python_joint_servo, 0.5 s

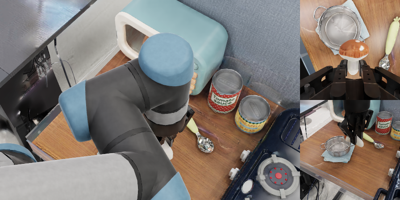R joints -206 -107 146 -129 -90 -100, 313 0 86, 0 0 -100, 96 -28 0, 20. Camera 19 -185 847, 41 30 -86, 59 -81 0
arm.servo_j([-3.589, -1.867, 2.543, -2.250, -1.564, -1.738])
arm.gripper.move(0.020)

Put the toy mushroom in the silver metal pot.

arm.servo_j([-3.460, -1.887, 2.561, -2.246, -1.565, -1.577])
arm.gripper.move(0.000)
